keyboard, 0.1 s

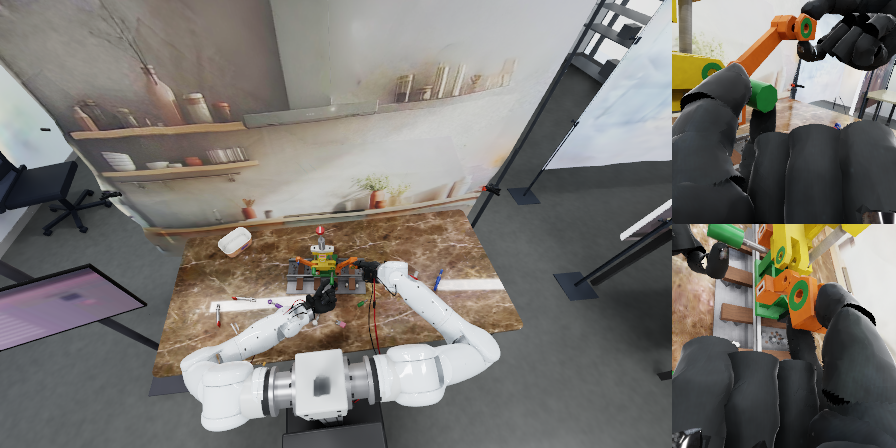R 60 1003 576, -70 4 71, -8 -100 -3, 16, tips 14 -130 204, 18 -155 187, -24 -127 100, -12 -128 91, 9 -120 81. L -43 1069 534, 27 -44 86, 86 50 -1, 14, tips -16 131 200, -10 147 189, -28 125 101, -16 123 93, 2 118 87. Camera 1262, -2 79 62, 100 2 0

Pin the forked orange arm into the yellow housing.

R> a1 w1 x16 L> x14
